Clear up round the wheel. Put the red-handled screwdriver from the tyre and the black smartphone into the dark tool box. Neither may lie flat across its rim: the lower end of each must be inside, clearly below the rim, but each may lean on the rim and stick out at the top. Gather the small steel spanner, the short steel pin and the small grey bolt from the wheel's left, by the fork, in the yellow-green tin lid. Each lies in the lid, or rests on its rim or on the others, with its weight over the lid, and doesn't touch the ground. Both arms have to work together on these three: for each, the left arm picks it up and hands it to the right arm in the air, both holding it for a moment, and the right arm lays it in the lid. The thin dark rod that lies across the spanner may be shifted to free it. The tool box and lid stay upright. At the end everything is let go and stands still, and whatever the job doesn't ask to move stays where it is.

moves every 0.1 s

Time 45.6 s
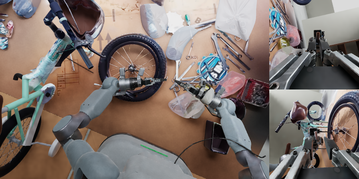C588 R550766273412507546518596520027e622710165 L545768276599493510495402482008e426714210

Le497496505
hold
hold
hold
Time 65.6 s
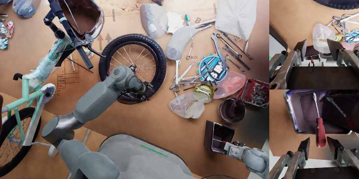C588 R642791180518598499529496596041e655632158 L522767249547585475545501589046e419708211

R499486500
R497473500e497475493
R495463500e495467489
R495461501
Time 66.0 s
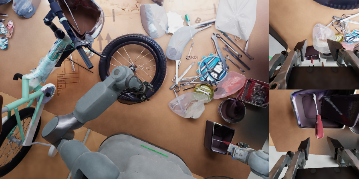C588 R642780181518598499529496595041e654623155 L522767249547585475545501589046e419708211

R495465501
R496475500
R496483500
R497492499
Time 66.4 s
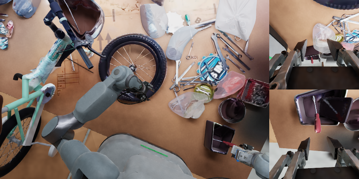C588 R641771181518598499529495595041e652614151 L522767249547585475545501589046e419708211

R497497499
R497499498
R498500498
R498500499
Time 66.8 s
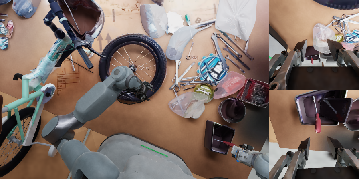C588 R641770181518598499529496595041e652614151 L522767249547585475545501589046e419708211

hold
hold
hold
hold
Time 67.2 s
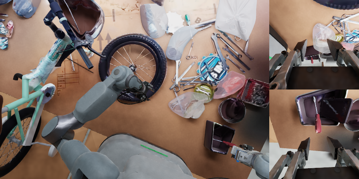C588 R641770181518598499529496596041e652614151 L522767249547585475545501589046e419708211

hold
hold
hold
hold
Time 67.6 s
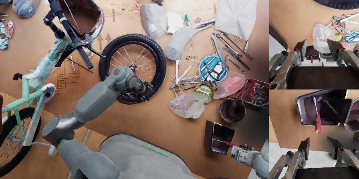C588 R641770181518598499529496596041e652614151 L522767249547585475545501589046e419708211

hold
hold
hold
hold
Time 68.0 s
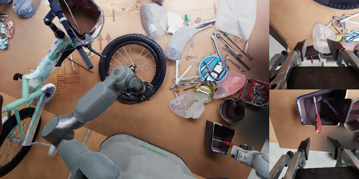C588 R641770181518598499529496596041e652614151 L522767249547585475545501589046e419708211

done
